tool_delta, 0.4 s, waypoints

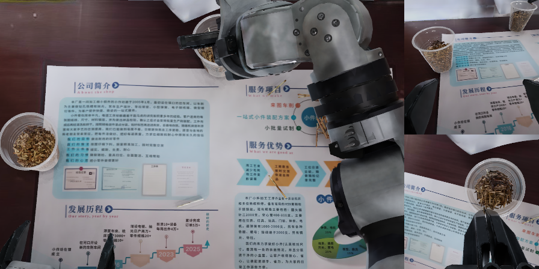R 21 653 285, -25 92 31, 96 18 24, 2. L -139 661 84, 16 35 92, 99 -1 -17, 81. Camera 742, 0 96 28, 100 0 0

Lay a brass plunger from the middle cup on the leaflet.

R496496489507511500499 L500500500
